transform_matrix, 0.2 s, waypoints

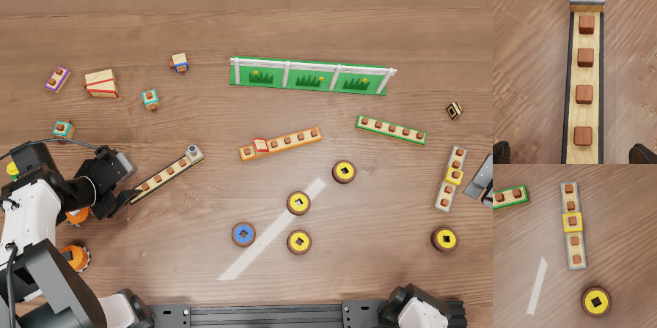R 188 -369 287, 44 -28 -85, -53 -85 0, 93. L 276 274 83, 41 -55 -72, -82 -57 -3, 59. Camera 20 38 903, 33 -1 -94, -2 -100 0
right matrix: 0.725 -0.526 0.444 0.188 -0.448 -0.850 -0.276 -0.369 0.523 0.001 -0.852 0.287; gripper: 0.093
left matrix: 0.392 -0.824 0.409 0.276 -0.610 -0.566 -0.555 0.274 0.688 -0.032 -0.725 0.083; gripper: 0.059

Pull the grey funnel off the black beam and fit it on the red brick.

right matrix: 0.724 -0.527 0.444 0.188 -0.449 -0.850 -0.276 -0.369 0.523 0.001 -0.852 0.287
left matrix: 0.399 -0.829 0.391 0.275 -0.592 -0.559 -0.580 0.265 0.700 0.000 -0.714 0.082; gripper: 0.057
